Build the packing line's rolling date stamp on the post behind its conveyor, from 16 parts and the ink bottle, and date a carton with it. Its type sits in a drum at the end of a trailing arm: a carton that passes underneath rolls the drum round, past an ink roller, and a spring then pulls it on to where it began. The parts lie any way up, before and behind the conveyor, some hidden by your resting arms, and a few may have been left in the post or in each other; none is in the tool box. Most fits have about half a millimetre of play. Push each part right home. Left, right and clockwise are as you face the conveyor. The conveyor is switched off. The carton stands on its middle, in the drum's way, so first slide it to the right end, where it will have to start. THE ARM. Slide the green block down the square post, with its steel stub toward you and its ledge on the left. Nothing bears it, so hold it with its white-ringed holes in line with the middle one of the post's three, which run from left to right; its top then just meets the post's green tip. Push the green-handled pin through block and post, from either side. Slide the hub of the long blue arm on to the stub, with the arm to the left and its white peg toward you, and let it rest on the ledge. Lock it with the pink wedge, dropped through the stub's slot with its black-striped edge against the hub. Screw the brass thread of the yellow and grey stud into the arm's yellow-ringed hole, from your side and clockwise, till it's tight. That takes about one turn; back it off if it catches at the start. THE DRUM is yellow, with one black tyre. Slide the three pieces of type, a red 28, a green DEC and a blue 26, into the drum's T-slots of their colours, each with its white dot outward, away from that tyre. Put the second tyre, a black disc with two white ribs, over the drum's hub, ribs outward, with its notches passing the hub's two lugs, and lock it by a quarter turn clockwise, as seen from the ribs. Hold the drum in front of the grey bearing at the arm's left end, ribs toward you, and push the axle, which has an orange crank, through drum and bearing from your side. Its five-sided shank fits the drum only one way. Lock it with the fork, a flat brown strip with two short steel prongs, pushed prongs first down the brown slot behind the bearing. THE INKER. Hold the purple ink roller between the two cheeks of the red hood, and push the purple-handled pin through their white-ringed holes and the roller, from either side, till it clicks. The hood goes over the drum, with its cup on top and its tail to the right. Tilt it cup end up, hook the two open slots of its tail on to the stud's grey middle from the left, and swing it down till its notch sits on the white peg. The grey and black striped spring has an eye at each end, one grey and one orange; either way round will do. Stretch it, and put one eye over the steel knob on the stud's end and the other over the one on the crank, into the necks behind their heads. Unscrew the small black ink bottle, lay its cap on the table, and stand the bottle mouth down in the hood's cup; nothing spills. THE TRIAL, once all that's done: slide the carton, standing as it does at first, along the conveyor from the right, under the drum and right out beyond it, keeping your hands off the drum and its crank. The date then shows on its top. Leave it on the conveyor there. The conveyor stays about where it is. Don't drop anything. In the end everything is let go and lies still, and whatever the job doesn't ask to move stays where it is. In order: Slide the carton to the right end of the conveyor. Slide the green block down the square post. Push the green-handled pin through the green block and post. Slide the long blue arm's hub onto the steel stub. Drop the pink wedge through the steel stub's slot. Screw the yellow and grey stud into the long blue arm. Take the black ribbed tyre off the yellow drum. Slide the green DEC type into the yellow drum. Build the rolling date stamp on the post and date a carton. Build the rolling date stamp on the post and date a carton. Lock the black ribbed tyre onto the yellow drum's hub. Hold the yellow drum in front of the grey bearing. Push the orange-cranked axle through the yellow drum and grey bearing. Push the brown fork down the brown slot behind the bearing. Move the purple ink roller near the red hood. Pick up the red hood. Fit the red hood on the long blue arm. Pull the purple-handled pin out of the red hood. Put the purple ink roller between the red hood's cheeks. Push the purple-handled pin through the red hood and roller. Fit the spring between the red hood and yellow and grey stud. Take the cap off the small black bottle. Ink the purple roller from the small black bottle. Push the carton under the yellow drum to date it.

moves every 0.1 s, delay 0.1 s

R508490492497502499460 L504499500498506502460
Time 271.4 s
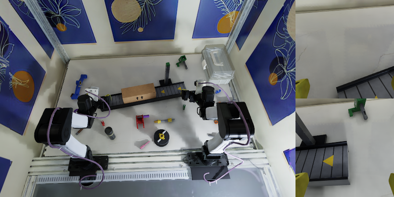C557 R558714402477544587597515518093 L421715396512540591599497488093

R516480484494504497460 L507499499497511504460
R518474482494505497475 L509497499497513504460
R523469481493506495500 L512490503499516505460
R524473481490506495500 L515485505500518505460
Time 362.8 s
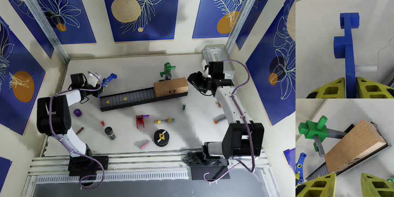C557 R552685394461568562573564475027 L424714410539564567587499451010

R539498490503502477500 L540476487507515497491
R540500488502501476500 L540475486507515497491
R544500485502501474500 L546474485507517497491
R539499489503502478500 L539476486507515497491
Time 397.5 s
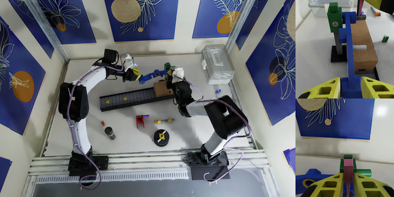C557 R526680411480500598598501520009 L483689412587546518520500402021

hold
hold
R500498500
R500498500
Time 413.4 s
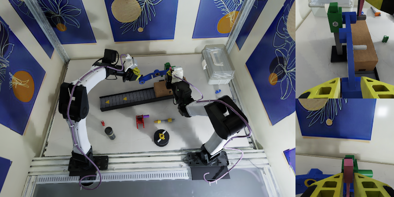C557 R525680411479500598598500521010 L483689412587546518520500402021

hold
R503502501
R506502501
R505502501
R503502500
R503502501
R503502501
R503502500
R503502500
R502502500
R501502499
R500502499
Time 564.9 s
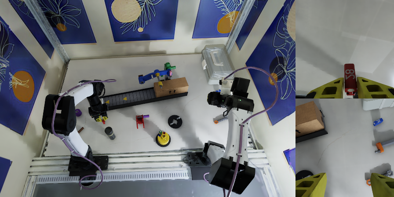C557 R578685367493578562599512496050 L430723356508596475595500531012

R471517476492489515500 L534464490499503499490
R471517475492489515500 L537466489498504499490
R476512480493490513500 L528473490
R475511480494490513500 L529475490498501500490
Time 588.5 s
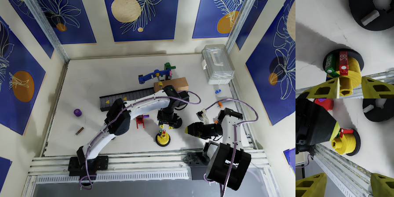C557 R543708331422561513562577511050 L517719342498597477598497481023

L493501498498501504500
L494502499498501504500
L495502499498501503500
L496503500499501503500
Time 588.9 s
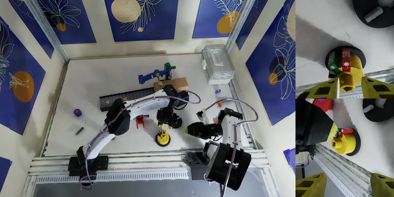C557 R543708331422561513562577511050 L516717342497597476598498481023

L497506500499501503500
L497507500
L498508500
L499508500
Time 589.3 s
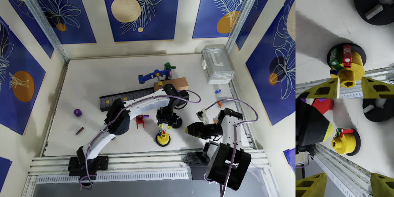C557 R543708331422561513562577511050 L516716342496597476598499481023

L499508500
L500505500
hold
hold
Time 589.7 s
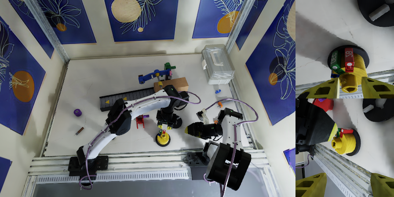C557 R543708331422561513562577511050 L516719341494597474598501480023

hold
R508497513499506495500
R517493525498512490500
R517493525498511491500
R522493532499513488500
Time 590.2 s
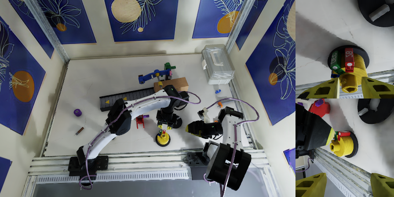C557 R545707334425564516565576504050 L516719342494597475598501480023

R524496534498515486500
R521497529498512487500
R524497534498514486500
R528499537497517484500
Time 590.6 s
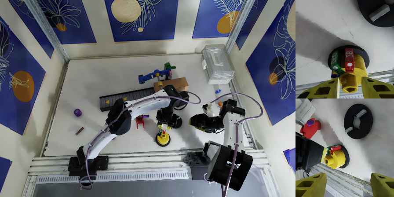C557 R550706341434572523573568494050 L515719342494597475598501480023

R532498544498520482500
R536498549499522481500
R529497540501517485500
R530497541502518485500
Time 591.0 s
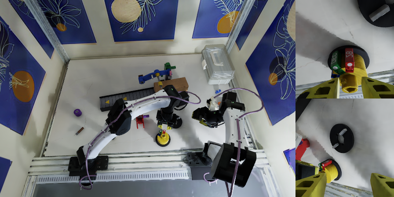C557 R557707350449581527579557477050 L515719342494597475598501480023

R531496544502519484500
R525495539503515486500
R528494543504517485500
R531494546504519483500
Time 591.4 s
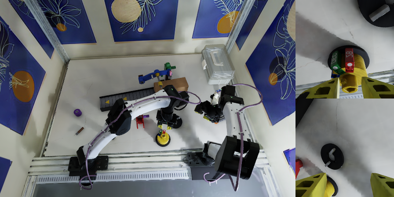C557 R563708358462588530580547463050 L515719342494597475598501480023

R527493541504516486500
R530493545505517484500
R532494547505519483500
R527493541505515485500
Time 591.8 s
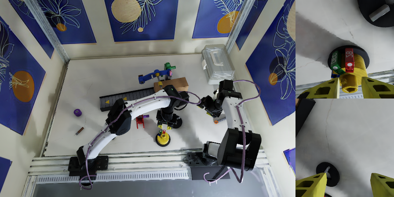C557 R569709366477592531578537450050 L515719342494597475598501480023

R529494545505517484500
R532494547505519482500
R527493543506516485500
R529494545506518484500
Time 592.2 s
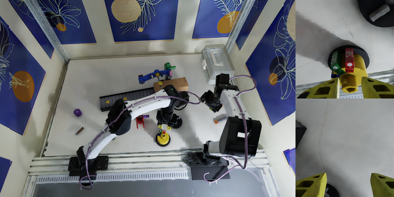C557 R575711374492595530574526438050 L515719342494597475598501480023

R532494546506520482500
R527493542506516484500
R529495545506517483500
R531497545506519482500
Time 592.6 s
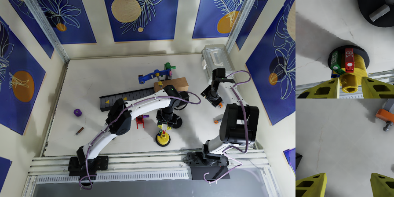C557 R581713382507596528567517428050 L515719342494597475598501480023

R526495541506516484500
R526498541506516484500
R526497538506516484500
R526498540505515483500
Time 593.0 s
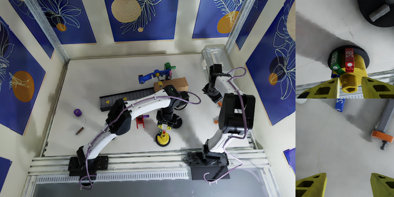C557 R587715391521595524558508419050 L515719342494597475598501480023

R520497531506512486500
R518496527506510487500
R516495525506509488500
R516496527505509488500
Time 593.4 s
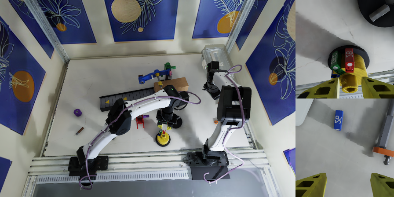C557 R591718396531593521550503413050 L515719342494597475598501480023

R514497525505508489500
R512496522505507490500
R511495521504506490500
R511495521504506490500
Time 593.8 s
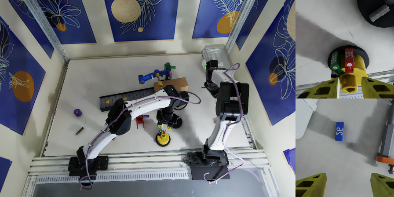C557 R594719400536591519545501411050 L516719342494597475598501480023

R511496520504506490500
R509497515503505491500
R507496513503504492500
R506495512503502493500
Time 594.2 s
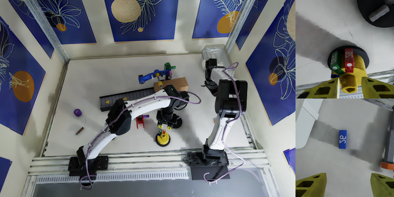C557 R595720403540590518541500409050 L516719342494597475598501480023

R505494511503502493500
R505495511503501493500
R505494511503501494500
R504495509502501495500
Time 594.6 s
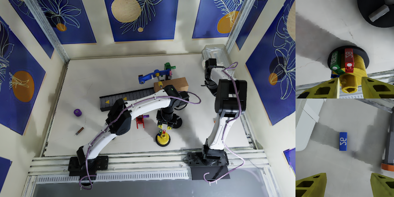C557 R596720403542589518540500409050 L516719342494597475598501480023

R504496507502501496500
R503498505502501497500
R501499502
R500500502
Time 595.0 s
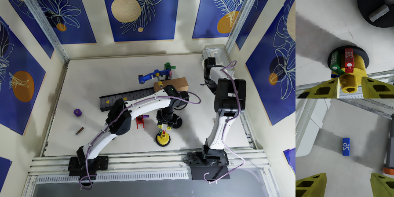C557 R597718405546587519540499408050 L516719342494597475598501480023

hold
hold
hold
hold
R505511502499500501479
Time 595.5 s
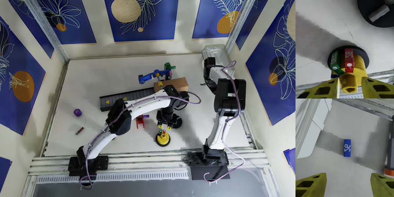C557 R597718406546586520539500408050 L516719342494597475598501480023

R510519504499501501479
R511521504499501501488
R511520504
R513516503
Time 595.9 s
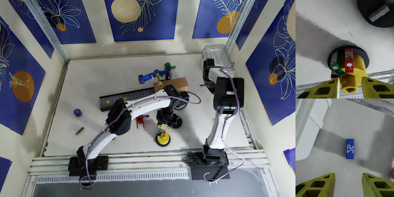C557 R597723407546587519539499408030 L516719342494597475598501480023

R513515502
R512516500
R508513498
R507512496498498502500
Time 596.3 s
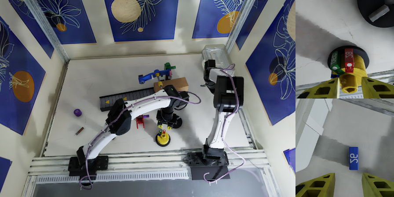C557 R600726409547586520538501407029 L516719342494597475598501480023

R507512495498498502500
R508514495497498502500
R508517494496498502500
R506518493496498502500
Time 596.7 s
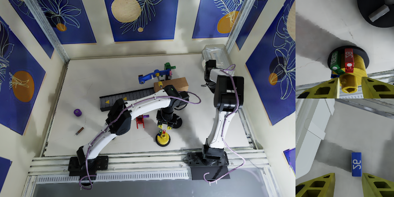C557 R602727411547586521538502407029 L516719342494597475598501480023

R505514493497498502500
R504511492497498502500
R503512490496499503500
R503512490496499503500
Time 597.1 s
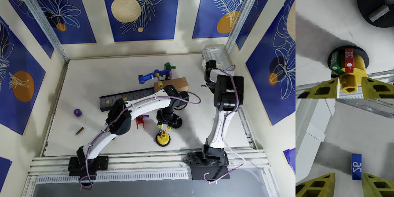C557 R602728412548585522538503408029 L516719342494597475598501480023

R503512490496499503500
R503512490496499503500
R502511489495499503500
R500511489495499503500
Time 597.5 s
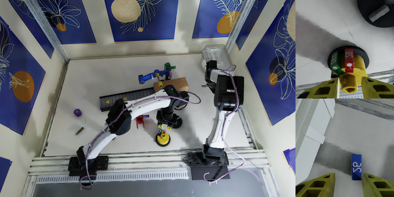C557 R603729412548585522538503408029 L516719342494597475598501480023

R498511489495499503500
R497511490495499503500
R497511490496499503500
R498507494496500503500
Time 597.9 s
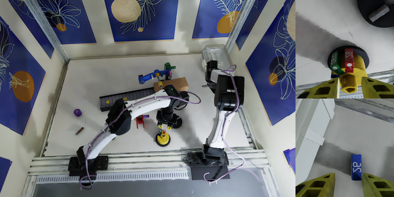C557 R604729412548585522539502408029 L516719342494597475598501480023

R498502498496500503500
R498502498496500503512
R498502499496500503512
R498502498496500503507
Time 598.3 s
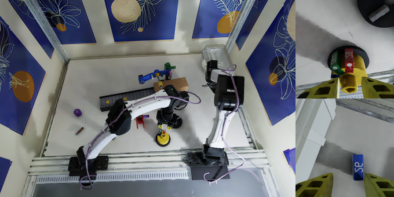C557 R604729412548585522539502408037 L516719342494597475598501480023

R498502498497500503500
R497501499498499503500
R496501500498499503500
R492494500
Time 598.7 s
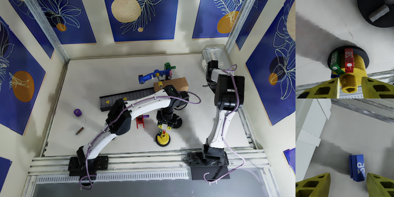C557 R604729411547586520538501408041 L516719342494597475598501480023

R490485499
R489474499
R489468500503500498500
R487462500504500498500
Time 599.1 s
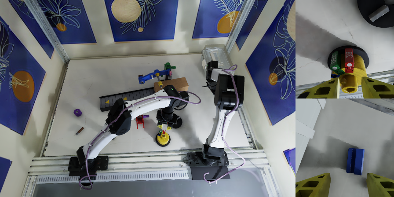C557 R603731409544589515539497408041 L516719342494597475598501480023

R485456501506501498500
R486450502508502497500
R487447502509502497500
R491455502508502497500
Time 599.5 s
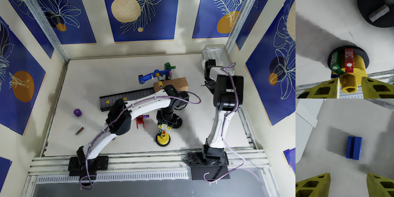C557 R599727408543589514540495409041 L516719342494597475598501480023

R495464502507502497500
R498471502506502497500
R499473503506502497500
R499473504507502497500
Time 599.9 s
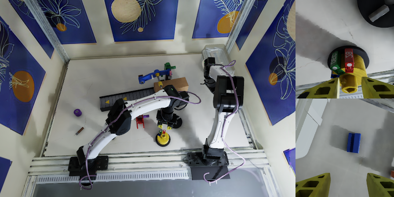C557 R597723407542589514540496408041 L516719342494597475598501480023

R499473505508502496500
R500475505507501496500
R501481504505501497500
R503490502503501497500
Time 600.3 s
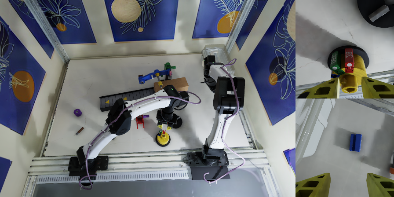C557 R596718408543588518539500408041 L516719342494597475598501480023

R503498500
R502502498
R501502499
R500503499
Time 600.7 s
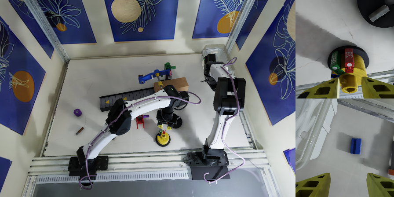C557 R597716409545587520538501408041 L516719342494597475598501480023

R500503499
R500503499
R499503498
R499503498
R499503498
R500503498
R500503498
R500502499
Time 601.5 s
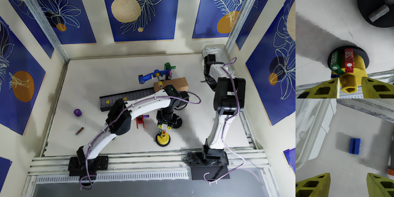C557 R597716408546587519538500408041 L516719342494597475598501480023

hold
hold
hold
R503510499501502494513
R505519498503504488513
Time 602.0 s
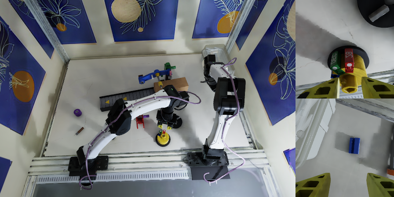C557 R597717408546587519538500408044 L516719342494597475598501480023

R508527499505506483508
R510527504508508481500
R511519509509507485500
R514519510507507488500
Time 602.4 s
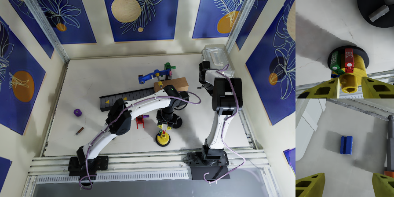C557 R597723405558580518536496407054 L516719342494597475598501480023

R515518508505506491500
R515519507504505492500
R513520504502504494500
R513519503501503496500
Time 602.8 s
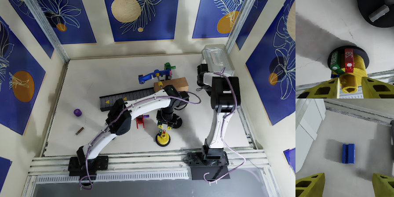C557 R600726407564574520532498405054 L516719342494597475598501480023

R512518504501503497500
R512518503500502498500
R514519502499502498500
R515519500499502498500
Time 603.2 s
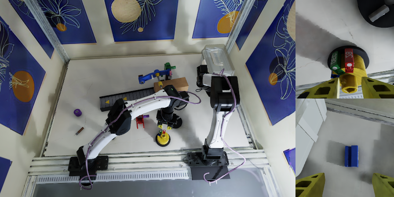C557 R601728408566572522531500405054 L516719342494597475598501480023

R513517500498502498500
R510515499498501498500
R508513500497501498500
R508512499497501498500
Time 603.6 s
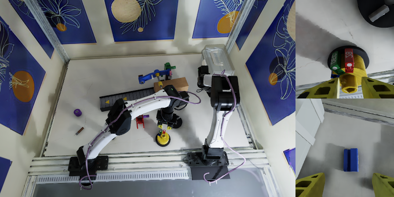C557 R602729408566572522530501405054 L516719342494597475598501480023

R508512499497501498500
R508512499497501499500
R507510499
R505504501
